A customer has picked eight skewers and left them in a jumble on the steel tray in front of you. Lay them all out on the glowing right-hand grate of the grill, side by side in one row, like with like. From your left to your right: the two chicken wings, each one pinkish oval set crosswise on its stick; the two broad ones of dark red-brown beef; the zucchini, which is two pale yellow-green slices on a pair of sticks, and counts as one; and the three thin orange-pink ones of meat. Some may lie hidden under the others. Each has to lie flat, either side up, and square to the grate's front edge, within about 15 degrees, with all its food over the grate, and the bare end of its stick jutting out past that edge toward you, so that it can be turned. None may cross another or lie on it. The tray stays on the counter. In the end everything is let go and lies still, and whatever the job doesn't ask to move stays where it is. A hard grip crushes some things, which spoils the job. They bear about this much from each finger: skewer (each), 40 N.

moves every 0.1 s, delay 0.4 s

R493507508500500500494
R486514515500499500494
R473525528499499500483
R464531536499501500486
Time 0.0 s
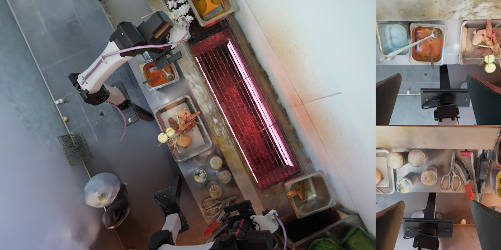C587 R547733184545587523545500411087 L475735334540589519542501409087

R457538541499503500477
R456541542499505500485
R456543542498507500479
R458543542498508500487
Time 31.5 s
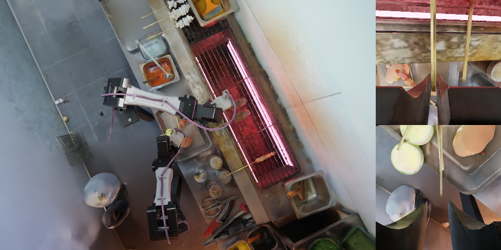C587 R474819239511594534591505459027 L522780276553585506544479413006

R502505494499499496500 L496515503500502504495
R502505494499500496500 L497511501500501503495
R502503495499500497500 L499505500
R502502498 L499503500
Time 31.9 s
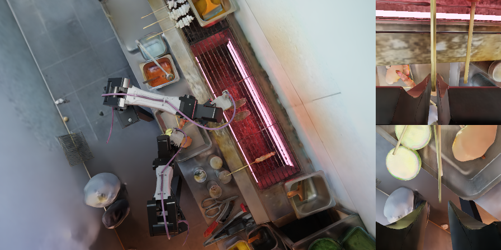C587 R475821239511594533591504459027 L522781276552585506544479413006

L499503500
L499503500
L499503500
L499502500
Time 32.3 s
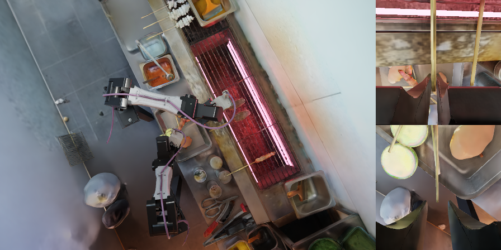C587 R475822238514594532591501459027 L521784277550586506543481412006

L499502500
hold
hold
hold
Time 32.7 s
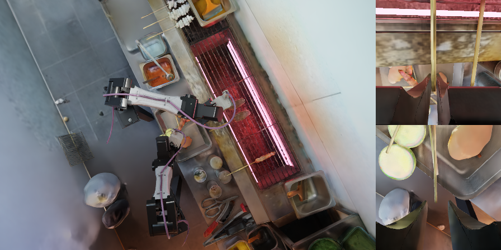C587 R475822238515593532591500459027 L522784277550587506543481412006

hold
R499510501 L499500500499500500514
R498521503 L499500500499500500510
R498529500 L500498500500500500519
R499532497 L503493500500500499510
R499526498 L503492500500500498507
R500521498 L503492500
R500511499 L504492500
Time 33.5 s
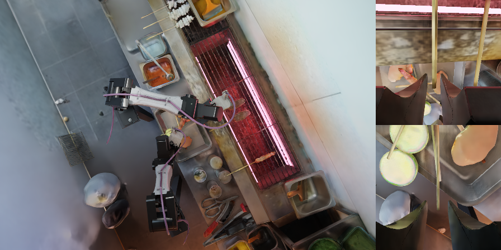C587 R475827239514593534591501460027 L521786277548587505543481412020

R500504499 L504492500
L503492500
L504492500
L504492500
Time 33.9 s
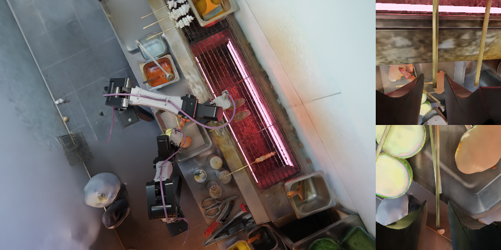C587 R475835239514593533592500460027 L520786277548588505544481412026

L504493500
L503493500
L502494500
L501495500
L501496500
L500497500
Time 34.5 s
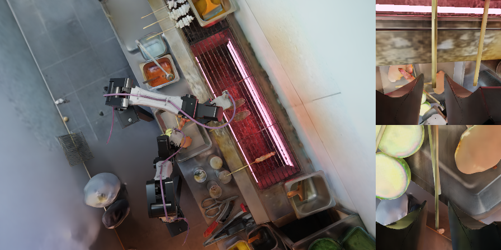C587 R475836238514594532592500460027 L521785277549587505543481412026

L500497500
L500497500
L500497500
L500498500
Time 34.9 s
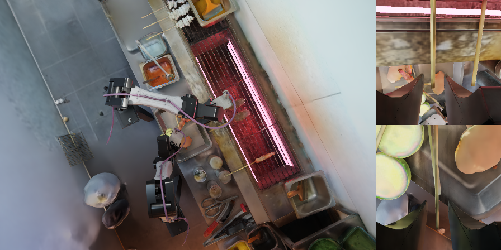C587 R475836238514594532591500459027 L521785277549587505543480412026

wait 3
R500499501501500499490 L496487501
R500499501501500499490 L492474503
R500499500500500499486 L482457500499500498500
R500500499500500499491 L473447496498500495500
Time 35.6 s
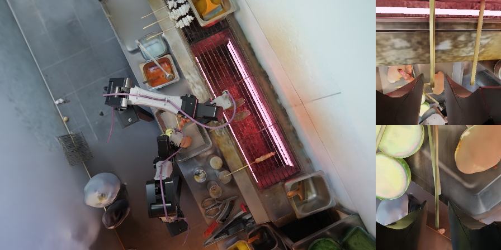C587 R475836238514594532591500459027 L521784277549587504543480412026

R500499500500500499487 L459459514495500494500
R500499500500500500493 L451474533494499493500
R501493500 L439494547493500497500
R501488500 L437506551493502499500
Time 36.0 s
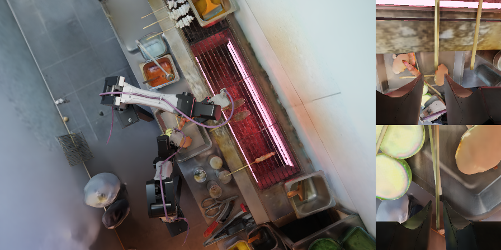C587 R475835239515593533591500459008 L514773278548588505544481412026

R500473501 L437510547492505500500
R500462504 L437509543491508500500
R499447510504500500497 L439508541490510499500
R499438516506500500497 L442506539490512497500
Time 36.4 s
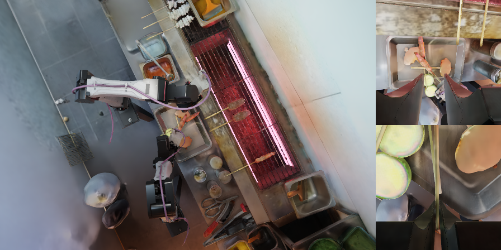C587 R475835237515594531591499459004 L497761294559581505547471417026

R498440518507500501497 L447505536490514494500
R498447518507500501497 L453502534491516491500
R499467514505500501497 L469497527494517489500
R499482512504500500497 L484493525499517486500
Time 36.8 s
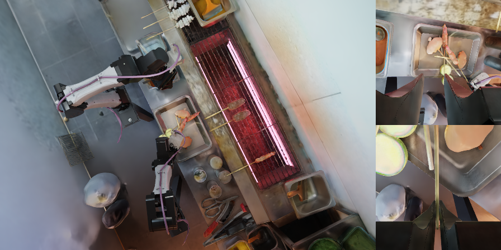C587 R475821234516595527591497459004 L473760315558581503553465423026

R499491509 L495493517502514487500
R499493508 L499496513502511490500
R499493508 L503498506500508492500
R499493508 L505499503499506494500
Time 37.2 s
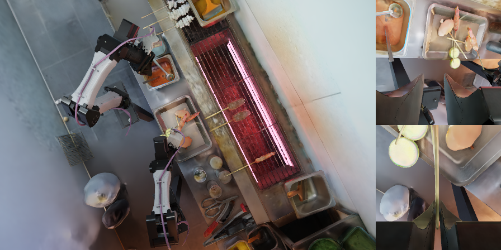C587 R475810237515594531591499459004 L456760325559580491550455426026

R500494507 L506500501498504495500
R500495505 L507500500497503496500
R500497502 L506501500496502496500
L506501500496501496500
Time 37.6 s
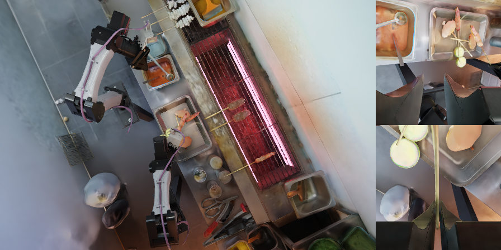C587 R475809238515594532591499459004 L455759328563577490541456420026

L505501500496501497500
L503500499497500498500
hold
hold
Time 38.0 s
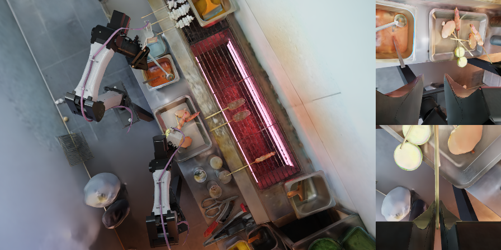C587 R475808239515593533591499459004 L455759329564576488539455420026

hold
hold
hold
R502489497500502500497 L506507490501505501500
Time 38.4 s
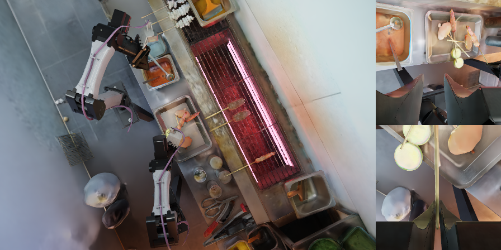C587 R475808239515593533591499459004 L456759329566574487538452421026

R503477494500503500497 L512513481502509502500
R506456492501506501497 L522525462504517504500
R508442492503509501497 L527534449505522506500
R510432491504511500497 L528543439506529508500
R514428490504514500497 L526549438508533509500
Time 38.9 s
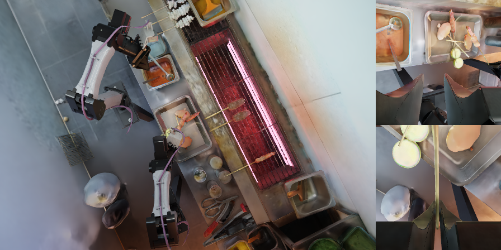C587 R475806237516594531591498459004 L457759328566574486536453419026

R526432489504517500497 L521553443511537509500
R536437489504519500497 L516553450514539508500
R554454490503521500497 L512554458516541506500
R566469491502521500497 L509553463518544503500
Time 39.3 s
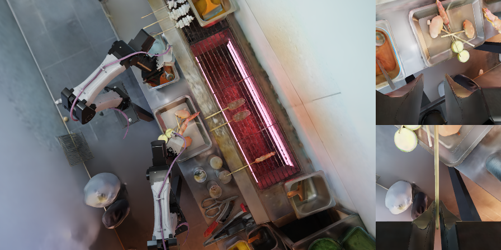C587 R476786231518594528588498453004 L469769312558576471505461408026

R574491492500519500497 L507552467518547499500
R574506493498515501497 L507551470518549495500
R574518497497512502497 L507553471518550492500
R574523499497511503497 L507556471517551490500
